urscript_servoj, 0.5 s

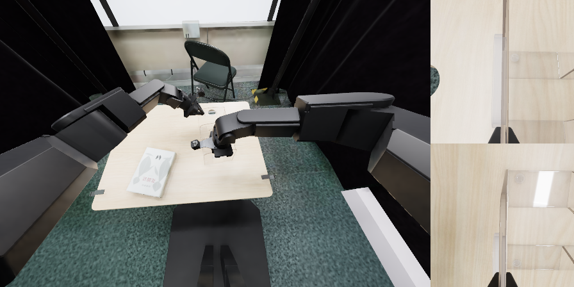R joints -61 19 97 -96 -55 18 70, 435 9 139, -1 12 -99, 98 18 2, 3. L joints 54 -20 -58 42 28 -59 -18, 661 87 126, 13 -66 -74, -98 -19 -1, 3. Torso joints 80. Base. Camera 216 25 621, 48 -1 -88, 0 -100 1
servoj([-1.0573, 0.3302, 1.6923, -1.6739, -0.9586, 0.3113, 1.2218]) # right
rq_move(248) # right
servoj([0.9357, -0.3420, -1.0079, 0.7268, 0.4921, -1.0299, -0.3131]) # left
rq_move(248) # left
set_torso([0.080])
set_base([0.000, 0.000, 0.0000])

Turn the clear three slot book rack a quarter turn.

servoj([-1.0546, 0.3269, 1.7051, -1.6598, -0.9625, 0.3164, 1.2258]) # right
rq_move(167) # right
servoj([0.9352, -0.3190, -1.0079, 0.7406, 0.4978, -1.0331, -0.3046]) # left
rq_move(167) # left
set_base([0.000, 0.000, 0.0011])
